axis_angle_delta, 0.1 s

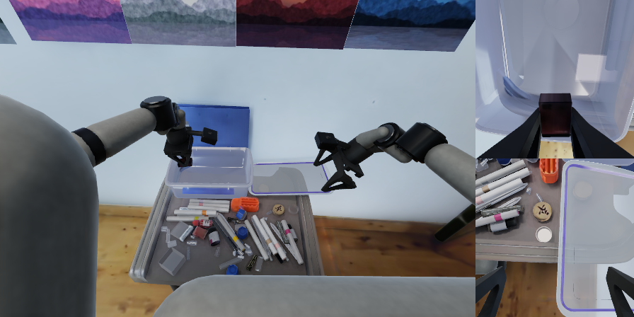R 486 -173 143, 0 55 -83, 100 0 0, 89. L 563 218 115, 1 -6 -100, -100 -4 0, 25. Base. Camera 63 60 629, 71 0 -71, 1 -100 1

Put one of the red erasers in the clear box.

right position: 0.0 0.0 0.0; rotation: 0.45 0.07 -0.89 0.1
left position: -0.2 -0.3 -4.3; rotation: -0.23 0.79 -0.56 1.2; gripper: 0.0
base: 0.0 0.0 0.0
